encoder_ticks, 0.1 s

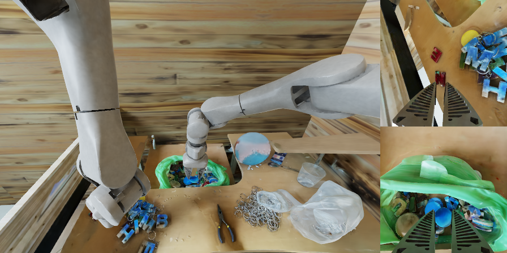R joints 24 -15 -121 -84 167 -17 -55, 371 12 55, 15 3 -99, 2 -100 -2, 38. L joints -61 -4 163 -152 -162 -16 54, 165 323 130, 32 53 -79, -41 -67 -62, 21. Base. Camera -114 22 645, 84 1 -54, 1 -100 0
2322,1874,676,1090,3949,1852,1425,38,1350,2004,3906,315,204,1863,2660,21,0,0,2048

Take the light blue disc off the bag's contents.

2365,1849,694,1033,3983,1860,1390,34,1350,2004,3906,315,204,1863,2660,22,0,0,2048
